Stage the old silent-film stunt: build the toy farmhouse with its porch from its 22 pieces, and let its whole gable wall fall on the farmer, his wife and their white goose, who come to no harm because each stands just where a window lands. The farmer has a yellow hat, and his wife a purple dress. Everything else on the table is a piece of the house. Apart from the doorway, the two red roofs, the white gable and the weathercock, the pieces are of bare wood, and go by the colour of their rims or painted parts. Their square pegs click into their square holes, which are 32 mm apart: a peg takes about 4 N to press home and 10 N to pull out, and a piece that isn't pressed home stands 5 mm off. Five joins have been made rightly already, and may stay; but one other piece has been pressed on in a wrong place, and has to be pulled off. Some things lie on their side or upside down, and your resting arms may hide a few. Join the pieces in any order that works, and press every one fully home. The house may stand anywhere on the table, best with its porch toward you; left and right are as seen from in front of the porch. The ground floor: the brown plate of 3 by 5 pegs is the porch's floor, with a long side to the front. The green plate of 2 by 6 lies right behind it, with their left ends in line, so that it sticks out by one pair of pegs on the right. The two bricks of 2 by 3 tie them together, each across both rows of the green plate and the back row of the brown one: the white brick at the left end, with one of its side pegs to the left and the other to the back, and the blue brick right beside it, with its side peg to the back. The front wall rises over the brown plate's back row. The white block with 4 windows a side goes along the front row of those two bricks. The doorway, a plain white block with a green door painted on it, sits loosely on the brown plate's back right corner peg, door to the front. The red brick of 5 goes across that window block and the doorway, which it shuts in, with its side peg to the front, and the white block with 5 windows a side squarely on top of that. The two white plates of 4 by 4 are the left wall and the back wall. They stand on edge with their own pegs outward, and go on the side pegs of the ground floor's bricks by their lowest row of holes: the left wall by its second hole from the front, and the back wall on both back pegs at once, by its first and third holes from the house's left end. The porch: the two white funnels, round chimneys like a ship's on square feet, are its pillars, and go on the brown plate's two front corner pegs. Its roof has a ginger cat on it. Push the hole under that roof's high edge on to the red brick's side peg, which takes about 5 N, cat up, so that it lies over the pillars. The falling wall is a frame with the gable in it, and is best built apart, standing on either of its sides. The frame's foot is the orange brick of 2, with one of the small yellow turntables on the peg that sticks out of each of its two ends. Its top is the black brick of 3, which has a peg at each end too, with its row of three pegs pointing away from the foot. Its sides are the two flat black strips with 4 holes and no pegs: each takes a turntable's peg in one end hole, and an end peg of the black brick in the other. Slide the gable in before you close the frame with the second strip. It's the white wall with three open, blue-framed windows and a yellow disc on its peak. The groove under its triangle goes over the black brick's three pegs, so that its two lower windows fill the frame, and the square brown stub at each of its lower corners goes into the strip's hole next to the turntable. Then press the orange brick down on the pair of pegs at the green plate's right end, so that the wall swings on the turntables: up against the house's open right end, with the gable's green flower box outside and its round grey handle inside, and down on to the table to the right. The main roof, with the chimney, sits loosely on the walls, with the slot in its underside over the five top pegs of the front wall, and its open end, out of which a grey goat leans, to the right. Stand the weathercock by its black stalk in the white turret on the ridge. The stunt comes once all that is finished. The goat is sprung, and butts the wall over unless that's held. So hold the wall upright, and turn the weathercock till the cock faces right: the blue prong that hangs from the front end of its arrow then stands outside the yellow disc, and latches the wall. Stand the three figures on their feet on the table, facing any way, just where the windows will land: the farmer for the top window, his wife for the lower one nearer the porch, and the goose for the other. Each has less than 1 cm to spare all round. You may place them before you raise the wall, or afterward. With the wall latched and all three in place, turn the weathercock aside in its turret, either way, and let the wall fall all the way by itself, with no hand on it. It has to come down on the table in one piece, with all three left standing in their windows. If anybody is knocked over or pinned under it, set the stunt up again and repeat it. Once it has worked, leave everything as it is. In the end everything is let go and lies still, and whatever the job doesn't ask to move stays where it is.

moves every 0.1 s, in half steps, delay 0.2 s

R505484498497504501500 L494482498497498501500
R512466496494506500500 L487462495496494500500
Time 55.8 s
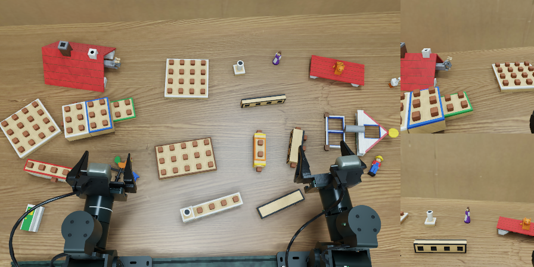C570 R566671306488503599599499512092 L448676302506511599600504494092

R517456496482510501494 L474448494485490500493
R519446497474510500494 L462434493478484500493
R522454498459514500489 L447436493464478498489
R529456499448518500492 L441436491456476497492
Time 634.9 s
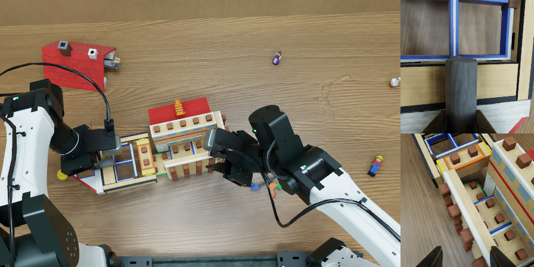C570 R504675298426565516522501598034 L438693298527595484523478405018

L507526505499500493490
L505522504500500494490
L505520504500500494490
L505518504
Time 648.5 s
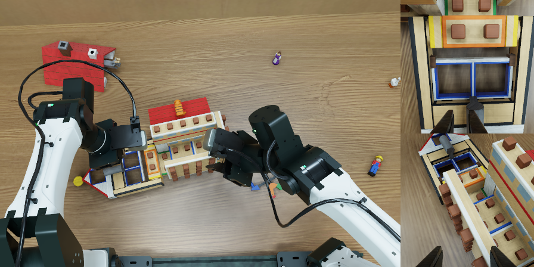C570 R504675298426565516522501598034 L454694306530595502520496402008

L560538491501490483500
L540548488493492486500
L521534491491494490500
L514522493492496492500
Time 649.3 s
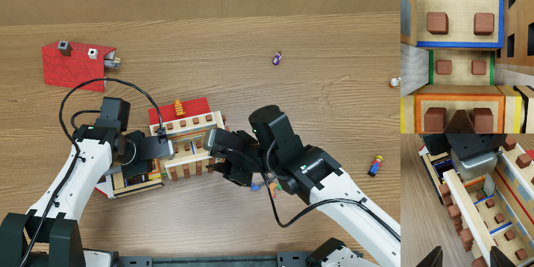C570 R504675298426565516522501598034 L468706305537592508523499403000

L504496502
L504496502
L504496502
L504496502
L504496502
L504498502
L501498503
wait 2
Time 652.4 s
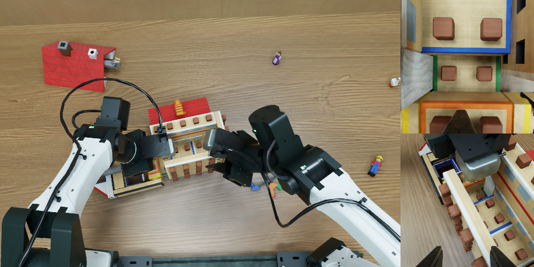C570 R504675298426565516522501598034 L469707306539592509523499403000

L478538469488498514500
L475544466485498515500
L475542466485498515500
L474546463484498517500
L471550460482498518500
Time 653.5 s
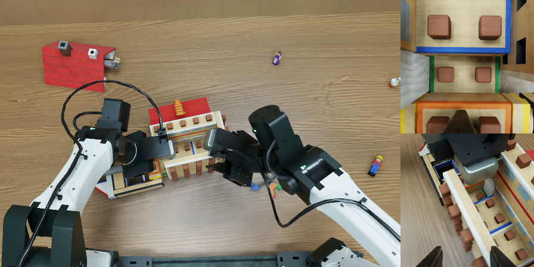C570 R504675298426565516522501598034 L469708306540591509523499403000

L467550456480498522500
L467550456480498522500
L465550455480498522500
L467550456480498522500
L467550456480498522500
L469522472490498520500
L472494488499498519500
L475474492500498515500
L483456499506498511500
L495434513514500504500
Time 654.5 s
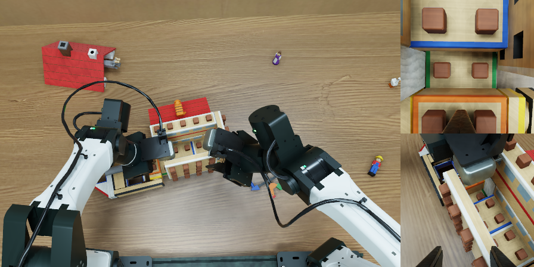C570 R504675298426565516522501598034 L468709305538592506523497403000

L505420519517500496500
L508418523518500494500
L511420520516500492500
L511436515514500493500
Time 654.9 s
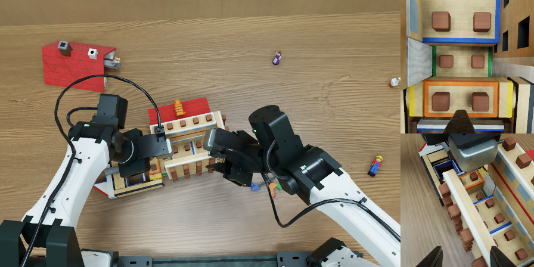C570 R504675298426565516522501598034 L467701305536593509523500403000

L511448511512500492500
L506474502506500496500
L503490497501500498500
L500498494
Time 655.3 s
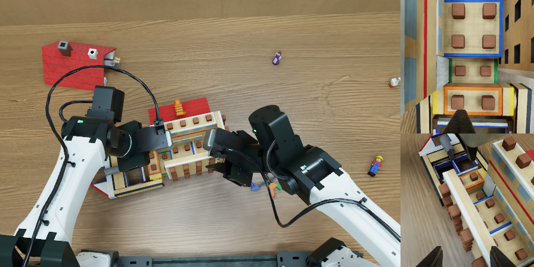C570 R504675298426565516522501598034 L469693308539591513523504403000

L501504492496500498500
L499510487494500500500
L500516485491500501500
L498522484491500501500
L498520484491500501500
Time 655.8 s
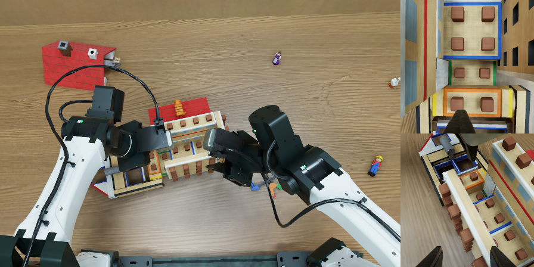C570 R504675298426565516522501598034 L469693308540591512523503403000

L498516484493500501500
L497512486493500501500
L499512487493500501500
L499512487
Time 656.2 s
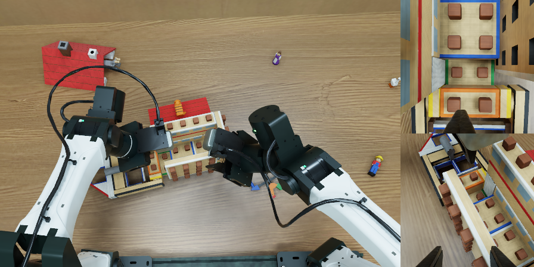C570 R504675298426565516522501598034 L469694307540591511523502403000

L499510487
L499508487
L499508487
L498508488
L498508490
L498508490
L498508490
L498508490
L498508490
L499508491
L499506493
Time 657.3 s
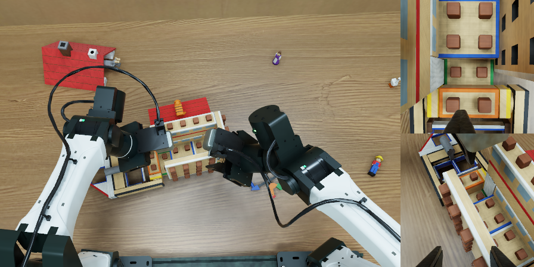C570 R504675298426565516522501598034 L469695307540591510523501403000

L499502497
hold
hold
hold
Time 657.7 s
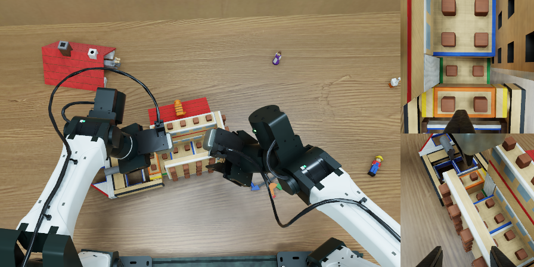C570 R504675298426565516522501598034 L469696306540591509523499403000

R511472509506506502500 L495482496508492497500
R522444520511514505500 L492464494515484495500
R543444531507528503500 L480452490518468492514
R557448541504538502500 L472444495522458488506
R584470544492552494500 L462452514522446483500
R602480547486564492500 L455458531519440480500
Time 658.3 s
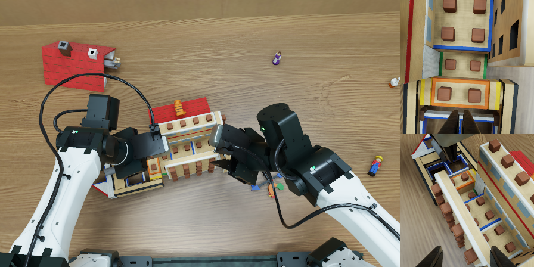C570 R508671300427565522529499596034 L467692304540590517530504405006

R593478541490560494500 L459468550515448480508
R579472535493552497500 L465476559512458481508
R569476527494546498500 L471480564510466482509
R566478523494544498500 L472484566507468483505
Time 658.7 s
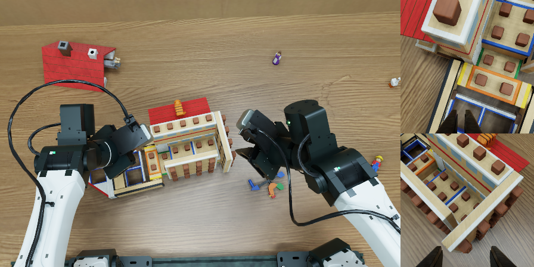C570 R523670305440571536555505583034 L459687310539584538555512417008

R588478517491556496500 L457480588514462482511
R610478516489568495500 L439472609521454481510
R627496503485578494500 L422470615523448477514
R629516491482580492500 L415470610522448474510
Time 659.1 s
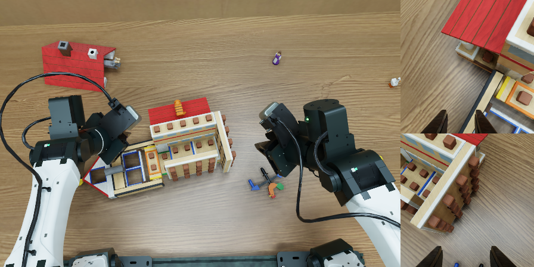C570 R535670307452576543574508567034 L453688321537579549570512429021

R628524480482582492500 L409470603522450472513
R627530471482582492500 L406468600522454472509
R625532461482582492500 L406468600522458474508
R621530455484584491500 L407468602521464476500
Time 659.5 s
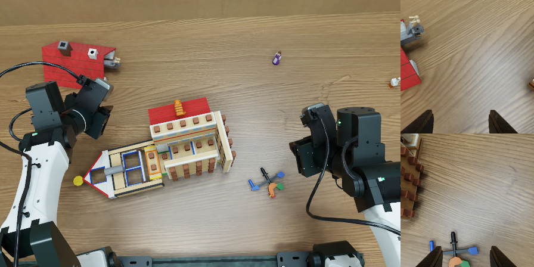C570 R555672306475583551595510531034 L438687339528568568587512452039

R614530446486582492500 L411470604519470480500
R610528440486582492500 L412474606517474481500
R594524442488572493500 L412478606518478484500
R578522448490564492500 L408482605517478485500
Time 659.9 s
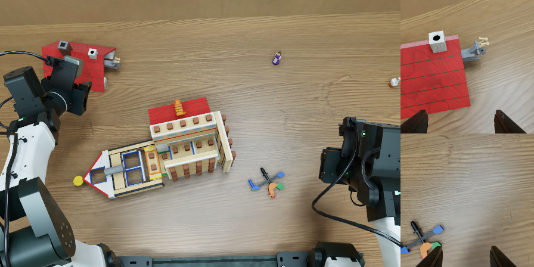C570 R573676298499587548599507489034 L422687355521559578595507470044

R556518459492548492500 L416490597516480487500
R543514466493536495500 L424494589515482489500
R527516483493522497500 L439496574514484493500
R513522495490510498500 L446494562510484496500
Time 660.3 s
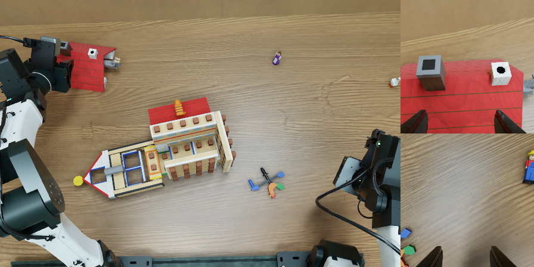C570 R584678292515589543592503460034 L408689371516553583598502480044

R508520497492506499500 L474488548509490499500
R506516496494504498500 L492480540508494501500
R506510496496504498500 L497492518504498500500
R508508497 L493508501501498498500
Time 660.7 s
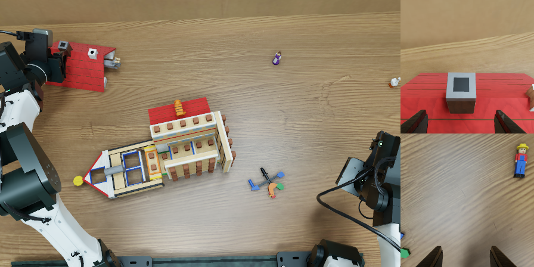C570 R586679291517590540590502456034 L403692378514551585599500485044

R508506497 L494506500
R505506498 L499506502
R505506498 L499504502
R505506498 L499504502
R505506498 L499504502
R505506498 L499504502
R505506498 L499504502
R503504497 L499506502
R503502497 L500504500
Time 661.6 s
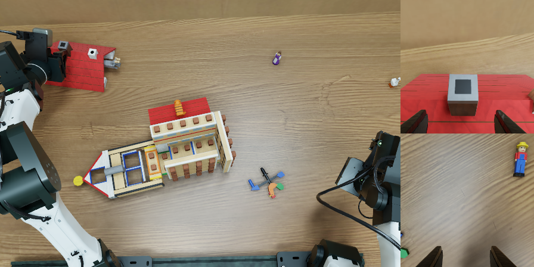C570 R586680291518590539589502455034 L402693379514550585599499485045

hold
hold
hold
hold
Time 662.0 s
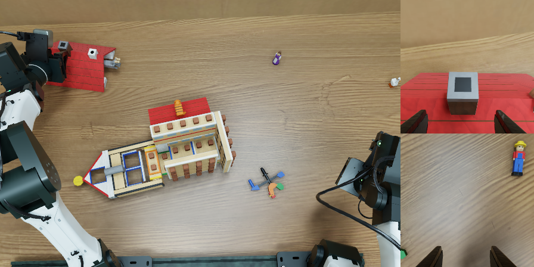C570 R586680291518590539589501455034 L402694379514550585599499485045

L501486518504498502500
L503472534507496503500
L502482546507496503500
L501488555507494505500
L507498557505496504500
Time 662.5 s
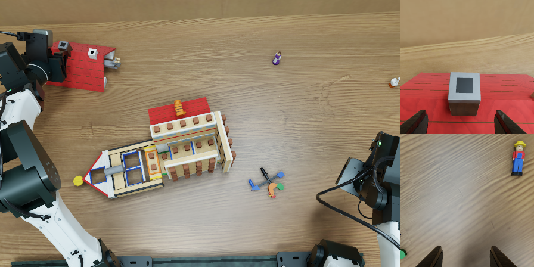C570 R586680291518590538589501455034 L402694380513550586599498486045

L508500553505496504500
L504492543505496504500
L499484534504496506500
L498480532506496507500
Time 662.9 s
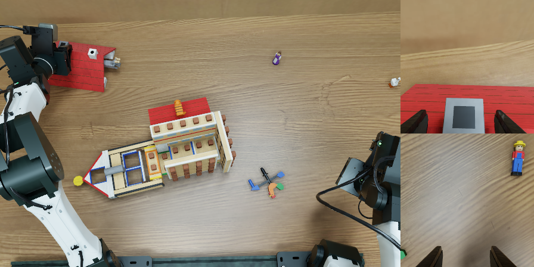C570 R586680291518590538589501454034 L403697386513550586599498486045

L497486523504498506500
L501494513
L499496508501500503500
L498496504
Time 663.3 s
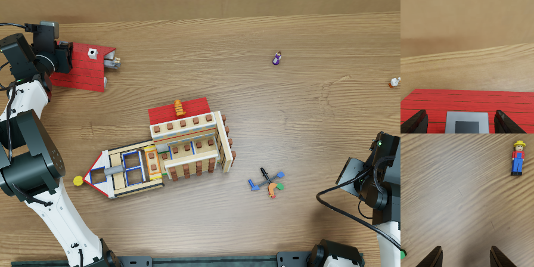C570 R586680291518590538589501454034 L403698388512550586599498487045

L499500502501502503500
L501506498499502502500
L503508499
L504506500
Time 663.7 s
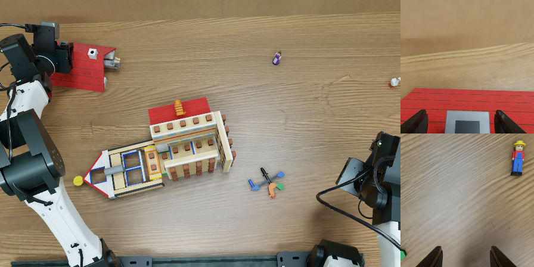C570 R586680291518590538589501454034 L403699388512550586599498487045

L504506500
L504504500
L504506500
L504504500
L504504500
L504504500
L504504500
L504504500
L504502502
L504502502
L504502502
L504502502
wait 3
L502502501498502504460
L500502500499502502460
L500500500499500502477
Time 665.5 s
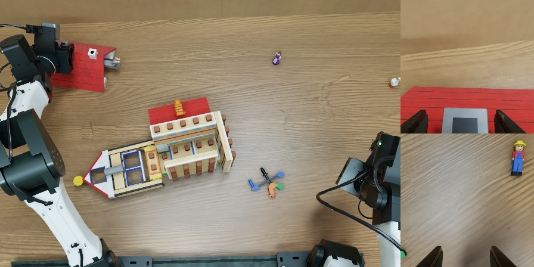C570 R586680291518590538589501454034 L404699388513550586599498486034

L500500500499500502477
L500500500500500500477
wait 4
L497454507506500502490
L494406515513500505490
L498396506512506507490
L504386495511512509490
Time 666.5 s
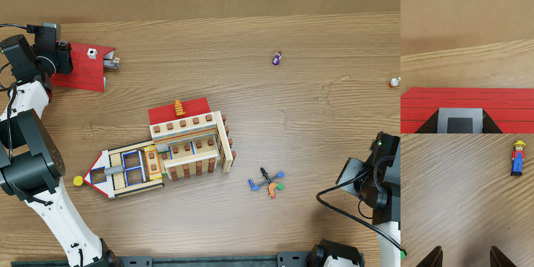C570 R586680291518590538589501454034 L404699388513550585599499485024

L521374476511524511490
L530360460512534512490
L544376436511548511490
L555394419511558509490
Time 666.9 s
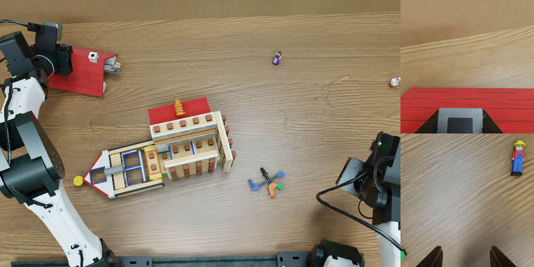C570 R586680291518590538589501454034 L406698384519557580598498478024

L561404411520566508490
L566414409528568505490
L562432420533564503490
L558444429537558500490
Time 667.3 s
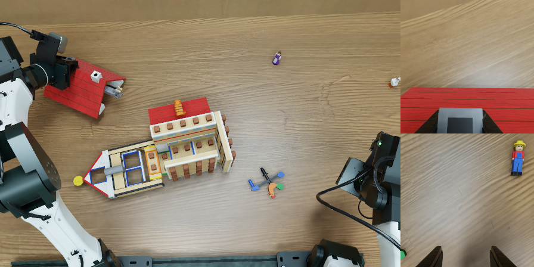C570 R586680291518590538589501454034 L414694369540562568589493454024

L547470446532546496490
L537494457525536491490
L524492478522524494490
L516492492519516495490
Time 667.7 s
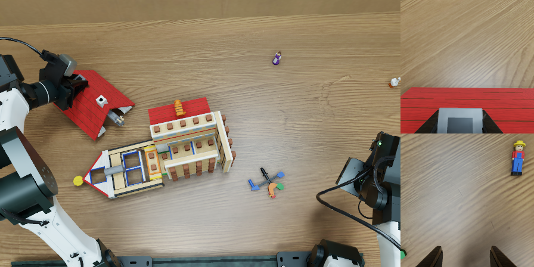C570 R586680291518590538589501454034 L422697358558557559574494433024

L509492499515510495490
L506490500510506496490
L504486500507504494490
L504486500505502493490
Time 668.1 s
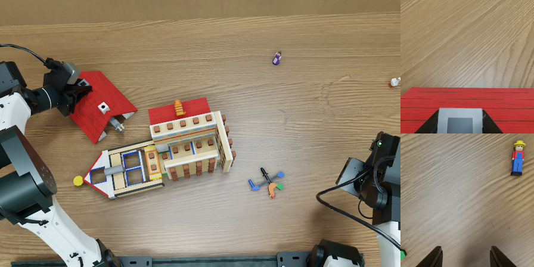C570 R586680291518590538589501454034 L424699356562553558569499427024

L503486499504502495490
L503486499504502495490
L503486499504502495490
L503486499504502495490
L503486499504502495490
L503486499504502495490
L503486499504502495490
L503486499
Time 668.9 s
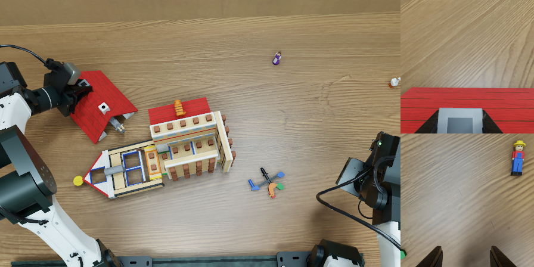C570 R586680291518590538589501454034 L424699356563552558568499427024

L500488500
L500490500
L500492500
L499492502
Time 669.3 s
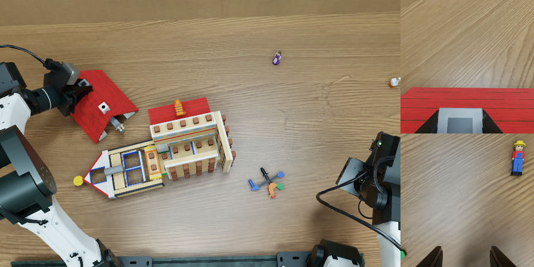C570 R586680291518590538589501454034 L424698356564551558568499426024

L500492500
L499492502
L499492502
L500492500
L499492502
L499492502
L499492502
L499492502
L499492502
L499492502
L499492502
L499494502
L499496502
L499500502
L499504502
L499506502
L499506502
L499506502
L500506500
L500506500
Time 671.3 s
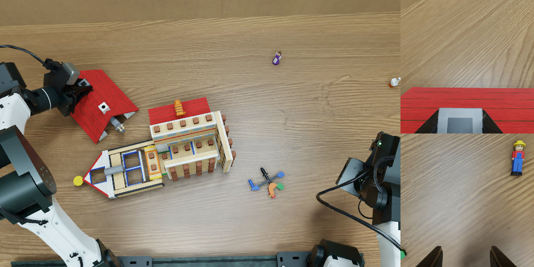C570 R586680291518590538589501454034 L424698356564550558567499426024

L500506500
L500506500
L500506500
L500506500
L500506500
L500504500
hold
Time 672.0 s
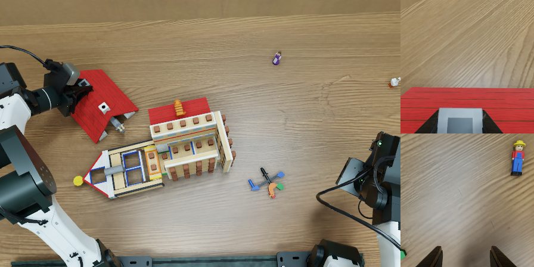C570 R586680291518590538589501454034 L424698356564550558567499426024

hold
L500504500
L500508500
L500506500
L500504500
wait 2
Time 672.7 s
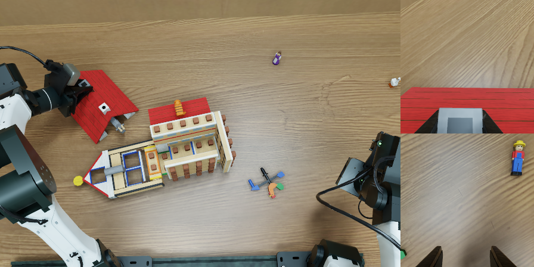C570 R586680291518590538589501454034 L424699356564550558567499426024

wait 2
L500502500498500499516
L500502500498500499516
L500500500500500500513
L497504501
L496506500
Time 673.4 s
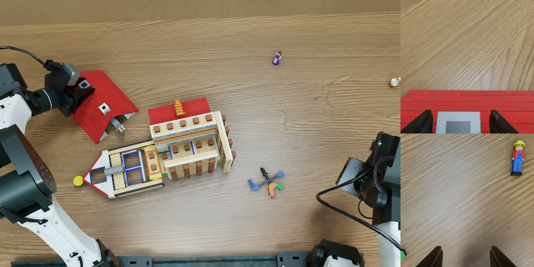C570 R586680291518590538589501454034 L425698356565549558567499426038

L496508500
L494508500496498505500
L494508500496498505500
L494508500496498505500
L494508500496498505500
L494508500496498505500
L494508500496498505500
L494508500496498505500
L493508501498498506500
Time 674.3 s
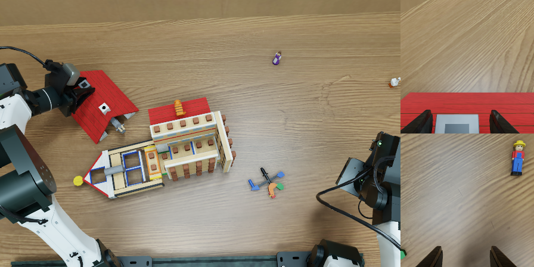C570 R586680291518590538589501454034 L425698356566548558567499425038

L492506503498498506500
L495506502
L494506504
L494504504
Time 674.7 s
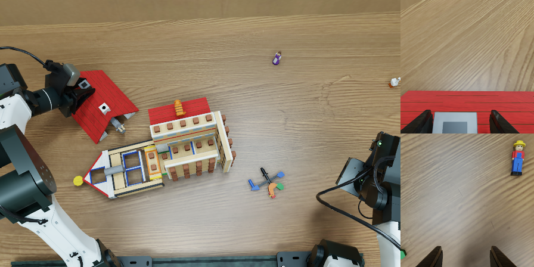C570 R586680291518590538589501454034 L425698356566548558567498426038

L494504504
L494504504
L494504504
L494504504
L497502503
L497502503
hold
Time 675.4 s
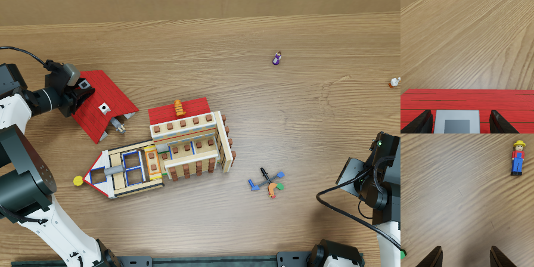C570 R586680291518590538589501454034 L425699356565549558567498426038

hold
hold
R490488509502492501500 L491464505508500506500
R480476516503482503500 L482432508514500508500
R468476524501468507500 L474424496514500508500
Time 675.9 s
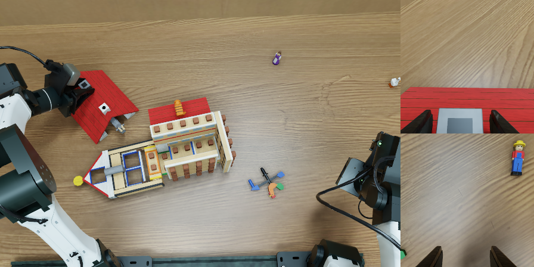C570 R586680291518590538589501454034 L424699356565550558567498426038

R456476533502454512500 L468422484514500508500
R439482542500438515500 L468408473516502509500
R427484545499426519500 L470390472518502510500
R415482549500416522500 L490380483511500511500
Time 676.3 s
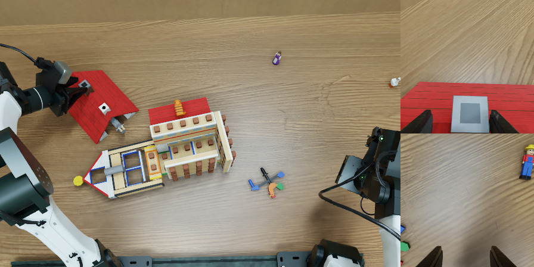C570 R584679293512592538594502465034 L420695354564551558568497427038

R410480549503412525500 L506378492504498512500
R406476548508410527500 L517396501489488511500
R405472547514408530500 L521418502476478510500
R402470543519408532500 L531450504460464507500
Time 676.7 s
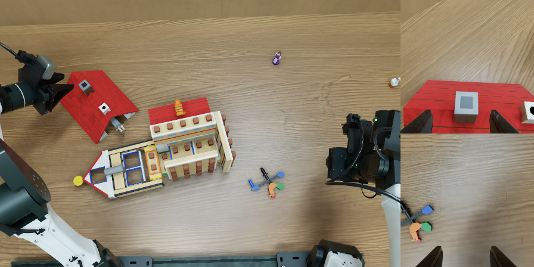C570 R574680299489594531599511501034 L416682351561554558570497428038

R402468543522410535500 L533470505451454508500
R400464543525412539500 L526480504446440510500
R400462543529414540500 L519480501448432511500
R401458541534416543500 L510472498453422513505
